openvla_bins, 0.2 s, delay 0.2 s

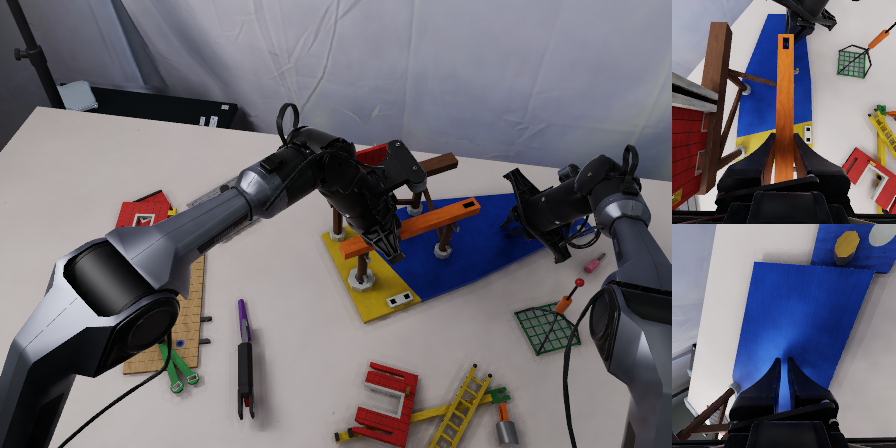R 303 5 891, -27 27 92, 48 87 -11, 8. L 77 12 759, 43 40 81, 38 73 -56, 22. Camera 734, 0 -61 -79

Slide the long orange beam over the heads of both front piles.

128 127 128 128 128 128 21 132 127 129 128 128 128 0
